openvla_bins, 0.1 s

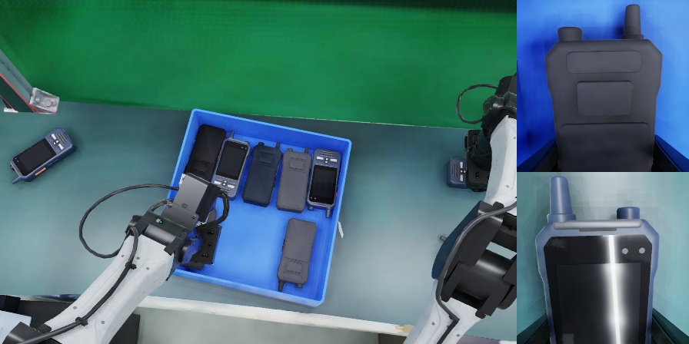R 419 4 977, 20 37 91, -12 93 -35, 54. L -115 120 930, 5 11 99, 98 21 -7, 54. Camera 949, 0 -32 -95

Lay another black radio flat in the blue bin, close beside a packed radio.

126 125 112 126 126 128 98 128 127 128 128 129 127 174
